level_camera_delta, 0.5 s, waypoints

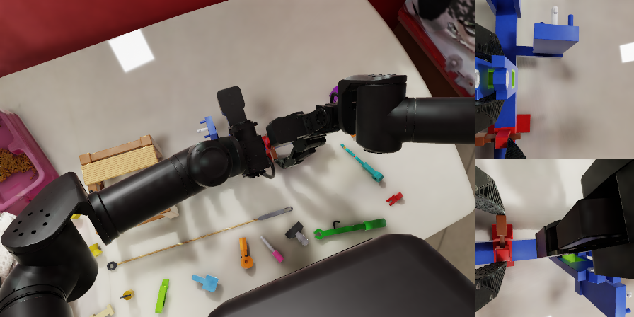R 90 864 242, -43 90 -2, -28 -11 95, 59. L 2 852 231, -8 96 25, 95 0 30, 36. Camera 942, 0 97 24, 100 0 0

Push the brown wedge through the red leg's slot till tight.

R500499501493500497460 L500500500500500500464
